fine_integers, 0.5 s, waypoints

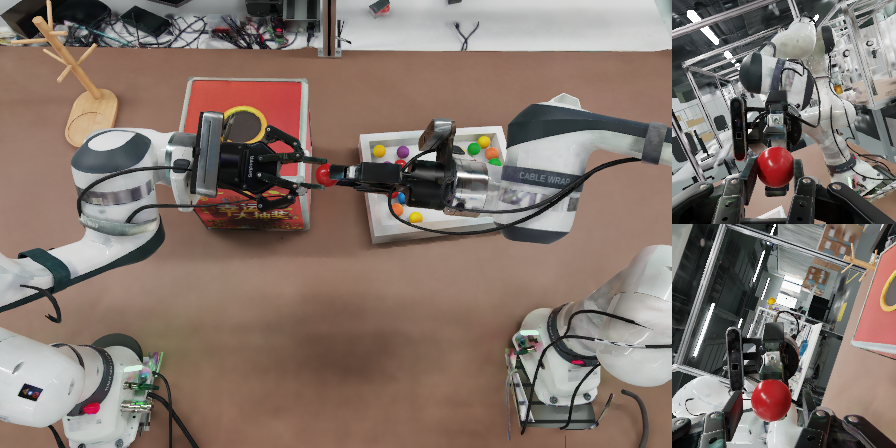R 236 -14 475, 19 98 0, 33 -6 -94, 53. L 241 14 475, -18 -98 0, -92 17 -34, 33. Camera -73 23 1027, 38 -5 -92, -9 -100 2
23642,-1428,47481,-15816,-1264,-4198,5288,24084,1366,47542,8661,-15102,13333,3342

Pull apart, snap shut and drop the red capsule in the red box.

23579,-1502,47495,-15730,-1256,-4238,1234,24149,1369,47450,8689,-15115,13342,3
